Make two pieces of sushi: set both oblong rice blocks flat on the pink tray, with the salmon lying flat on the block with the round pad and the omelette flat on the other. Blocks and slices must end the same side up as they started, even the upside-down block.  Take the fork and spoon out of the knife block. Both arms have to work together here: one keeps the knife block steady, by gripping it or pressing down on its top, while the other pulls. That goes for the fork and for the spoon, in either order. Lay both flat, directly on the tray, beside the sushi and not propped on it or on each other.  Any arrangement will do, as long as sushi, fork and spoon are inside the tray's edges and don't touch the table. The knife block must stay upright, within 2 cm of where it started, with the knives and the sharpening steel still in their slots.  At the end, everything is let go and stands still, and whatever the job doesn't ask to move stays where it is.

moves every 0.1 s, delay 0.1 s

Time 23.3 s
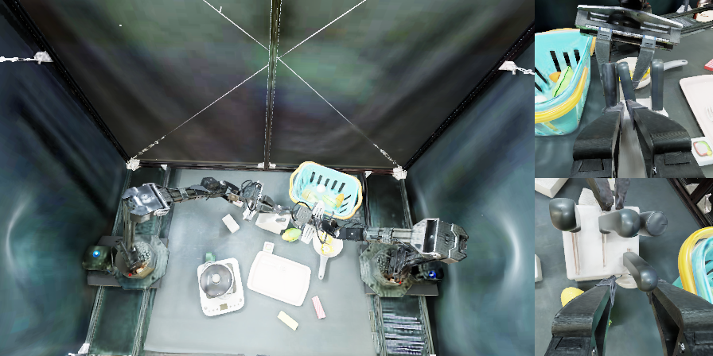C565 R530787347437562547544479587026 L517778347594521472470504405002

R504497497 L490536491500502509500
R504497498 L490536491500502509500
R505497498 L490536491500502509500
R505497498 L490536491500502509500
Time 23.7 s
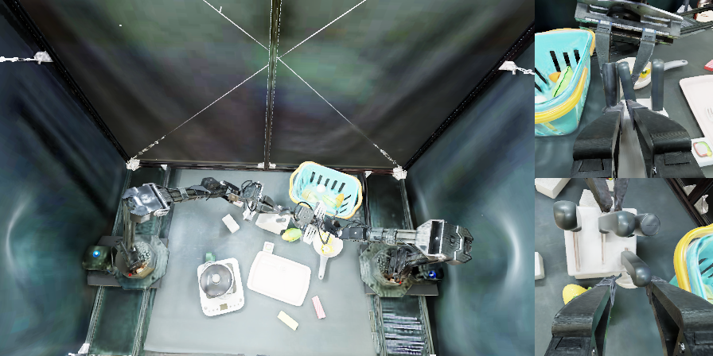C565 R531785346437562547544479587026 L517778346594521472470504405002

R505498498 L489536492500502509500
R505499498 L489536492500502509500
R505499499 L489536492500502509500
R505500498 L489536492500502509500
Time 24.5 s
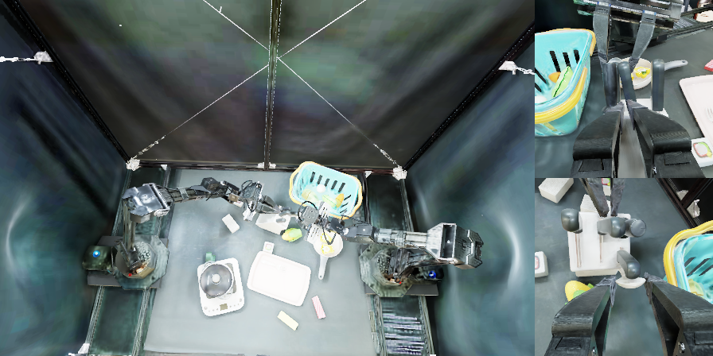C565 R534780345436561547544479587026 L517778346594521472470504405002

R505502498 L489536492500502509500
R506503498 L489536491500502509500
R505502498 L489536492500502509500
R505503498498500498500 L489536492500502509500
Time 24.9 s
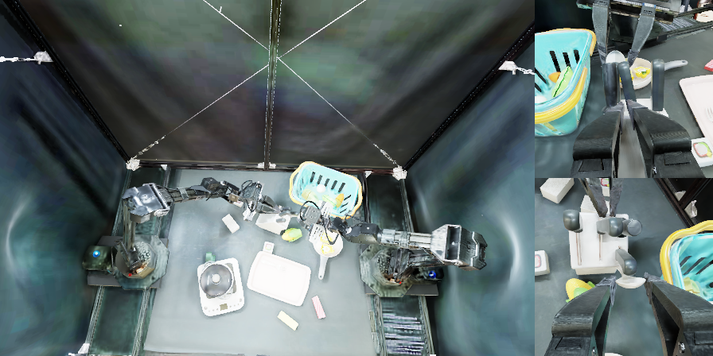C565 R535778344436561547544478587026 L517778346594521472470504405002

R505503498498500498500 L489536492500502509500
R506503498497501498500 L489536492500502509500
R506504498497501498500 L489536492500502509500
R505502499498502499500 L489536492500502509500
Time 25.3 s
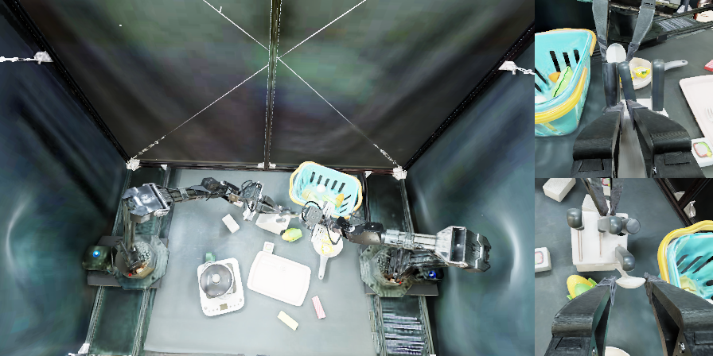C565 R536776343436561546543478588026 L517778346594521472470504405002

R504503500 L489536492500502509500
R502506499 L489536492500502509500
R502508499 L489536491500502509500
R501509499 L489536492500502509500
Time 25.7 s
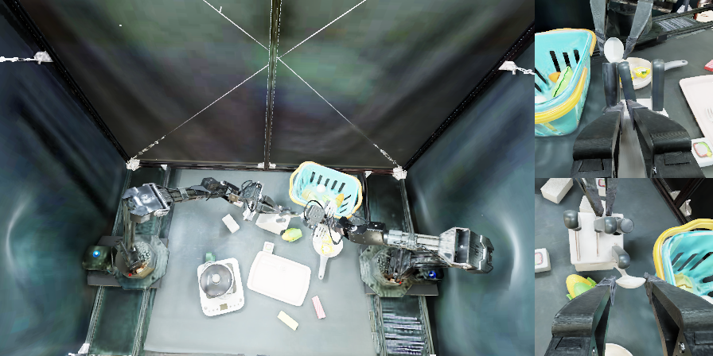C565 R537775344437561547545479587026 L517778346594521472470504405002

R501508499 L489536492500502509500
R500509498 L489536492500502509500
R501508499 L489536491500502509500
R500505499 L489536491500502509500
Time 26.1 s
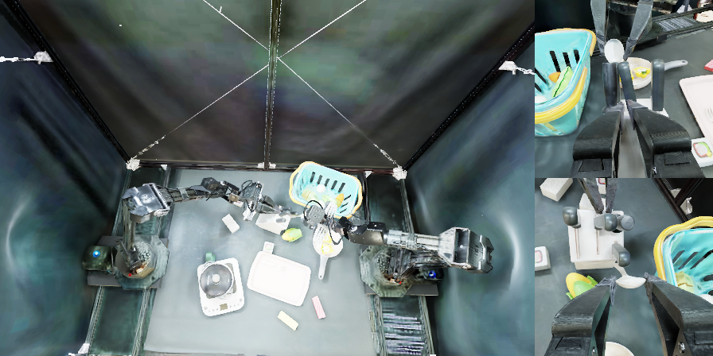C565 R538777344437562547544479587026 L517778346594521472470504405002

R500503499 L489536492500502509500
L489536492500502509500
L489536491500502509500
L489536491500502509500
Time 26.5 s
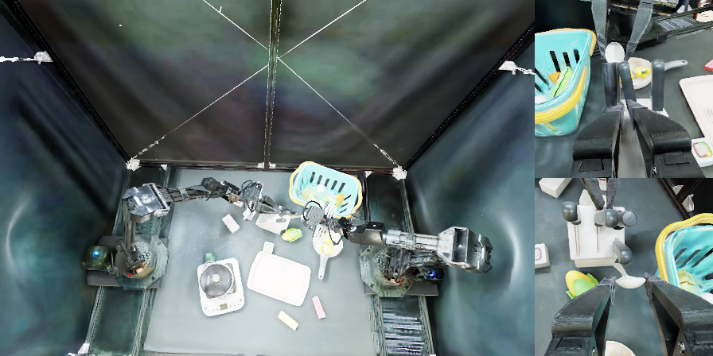C565 R538777344438563547544479587026 L518778346594521472470504405002

L489536491500502509500
R493502488498499500500 L489536492500502509500
R487504476497498501500 L489536491500502509500
R476505456496496501500 L489536492500502509500
R469505445496495502500 L489536492500502509500
R463504437497495503500 L489536492500502509500
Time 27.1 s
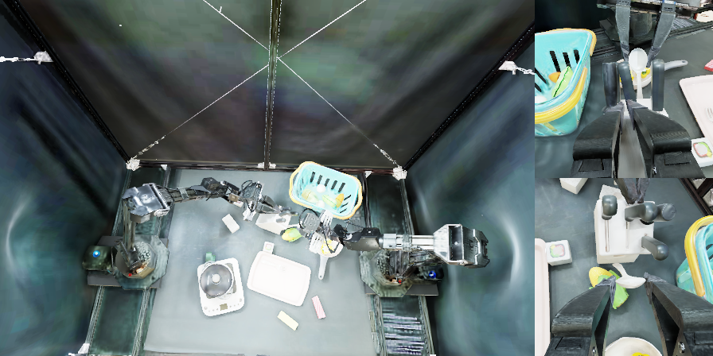C565 R532781330436565541542485590026 L518778346594521472470504405002

R461503435497496504500 L489536492500502509500
R461503434498497506500 L489536492500502509500
R461503434498498508500 L489536492500502509500
R462502437499499510500 L489536491500502509500
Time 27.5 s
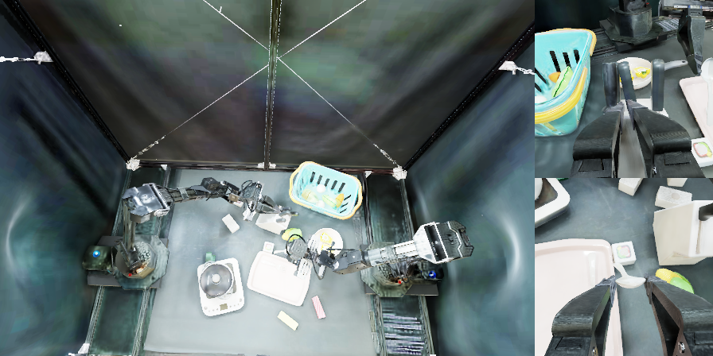C565 R519785307432564536540492591026 L518778346594521472470504405002

R464501440499500511500 L489536492499502509500
R470503453499501510500 L489536491500502509500
R475503463499502509500 L489536492500502509500
R484506481500503506500 L489536492500502509500
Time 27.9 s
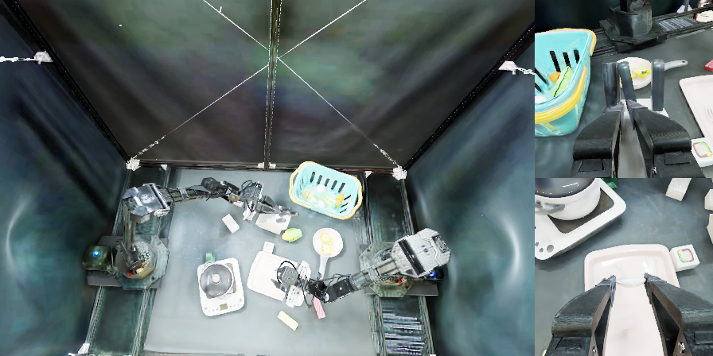C565 R510789288426558535542498591026 L518778346594521472470504405002

R490507491501503504500 L489536491500502509500
R494502497501502503500 L489536492500502509500
R495496499 L489536492500502509500
R495492499 L489536492500502509500
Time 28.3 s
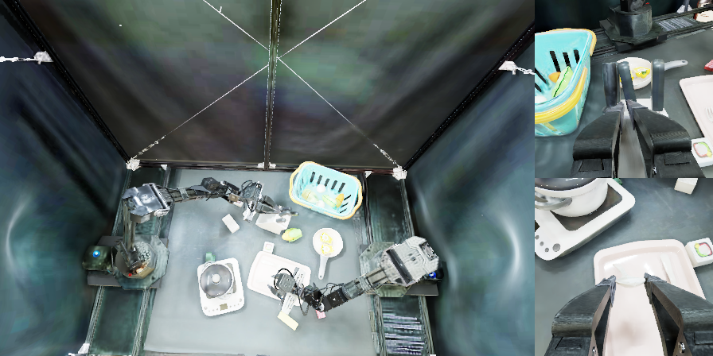C565 R509793287427557537544498590026 L518778346594521472470504405002

R495491499 L489536492500502509500
R496491499 L489536492500502509500
R496491499 L489536491500502509500
R496492498 L489536492500502509500
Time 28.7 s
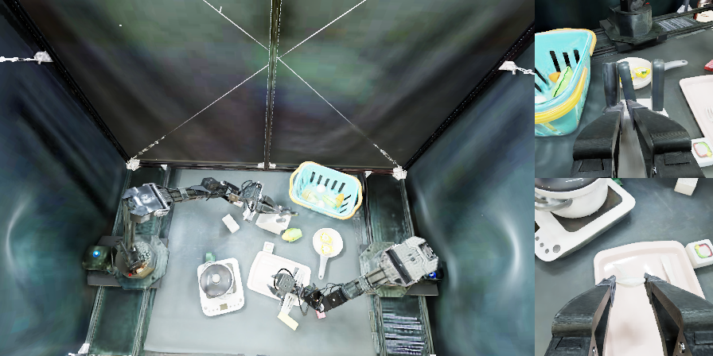C565 R508793287426556538544498590026 L518778346594521472470504405002

R497494498 L489536492500502509500
R499495500 L489536491500502509500
R500497499 L489536492500502509500
R500497500 L489536492500502509500
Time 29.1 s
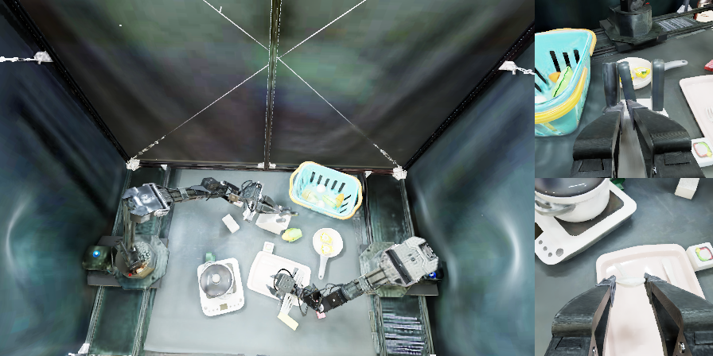C565 R507792287426555538544499590026 L518778346594521472470504405002

L489536492500502509500
L489536492500502509500
L489536492500502509500
L489536491500502509500
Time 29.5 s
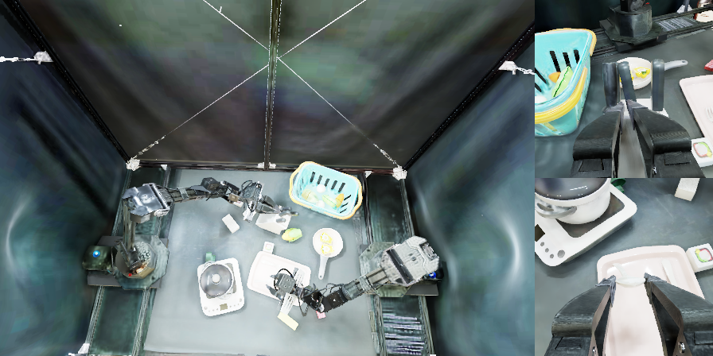C565 R507791287425555538544499590026 L518778346594521472470504405002

L489536491500502509500
R501510500500502499500 L492525493500502509540
R503519500500505499500 L495514494500502509540
R507524498501505499500 L497504493500503508540
R509525495501503499500 L500492494501503506524
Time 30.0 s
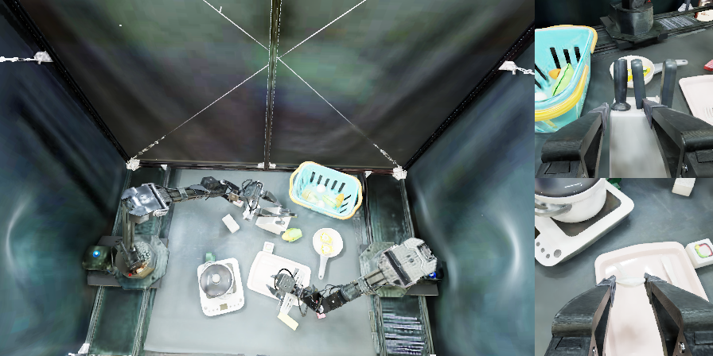C565 R508794287426555540548500588026 L517778347593524472471502404040

R512524493 L496487496502503504511
R515525494 L492480498502502502500
R515527496502499497500 L479480504503500500500
R514528498502499497500 L467486509505499500500
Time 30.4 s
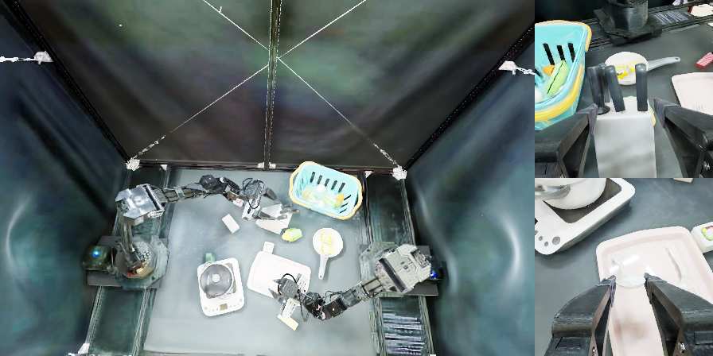C565 R511799284426554541549501587027 L515774346591529470469500405057

R512527500502500497500 L464500509511492502500
R511526500502500497500 L468509504518487503500
R510525502502500497500 L473515496525486507500
R510524502502500497500 L475518491528487510500
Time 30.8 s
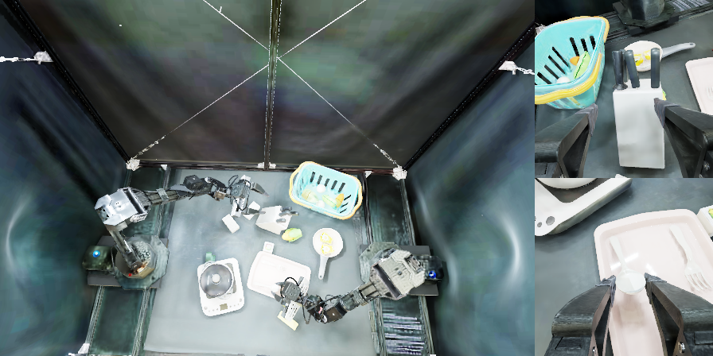C565 R513805282426554541549501587026 L504772351593534487480517403057

R509518503501500497500 L475521491529489515500
R507512504502500497500 L473524492528490518500
R506510504502500497500 L472525493525493523500
R506510503501500497500 L470527492523495526500
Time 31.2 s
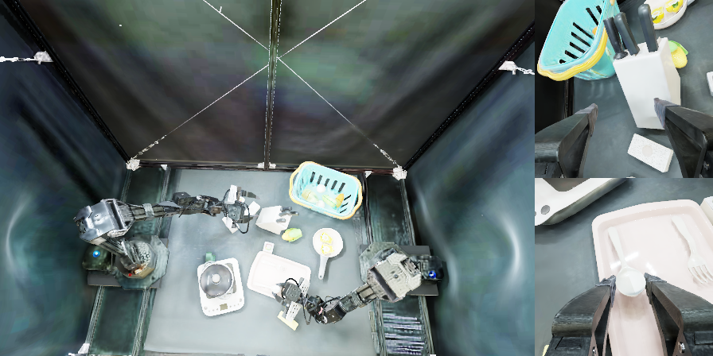C565 R514808282426554541549501587026 L496778349585550518487552415057

R506509504 L469526494521499530500
R506509504 L469526493517501532500
R505508503 L468526492510503535500
R503505503 L471523492505504536500
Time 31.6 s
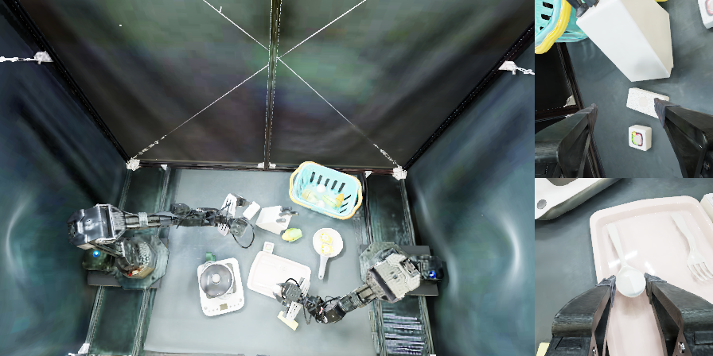C565 R514809282427554541548499587026 L485786348561572533463562431057

R502502501 L473520492498505535500
L474521491494507535500
L475520492488508533500
L476518493484509531500
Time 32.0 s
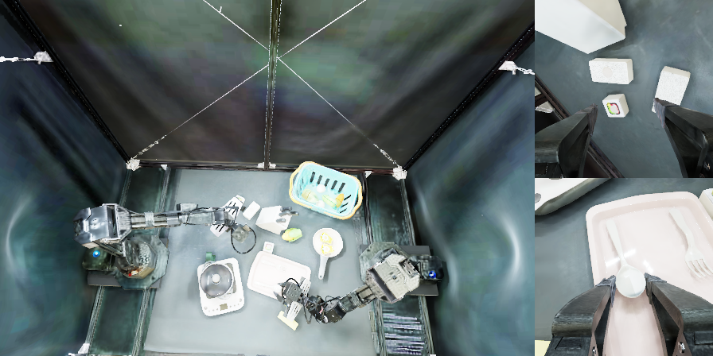C565 R515810283427555541548499587026 L478791345533591527439542433057

L479515496483507524500
L482512497483506519500
L488509497487504513500
L491507498491503509500
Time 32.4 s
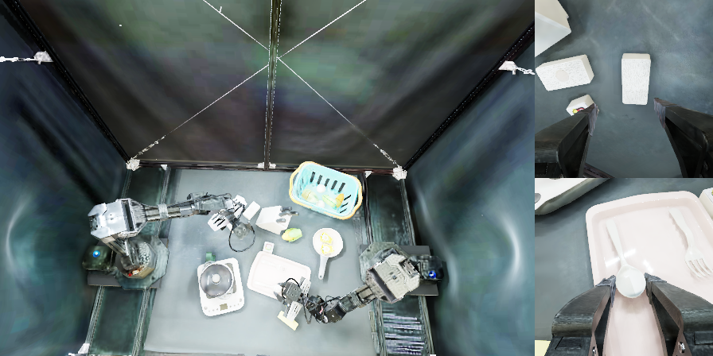C565 R515810283427555541549499587026 L471795344506600504425507434057

L495505499495502505500
L497504499498501503500
L498502500
L498503500
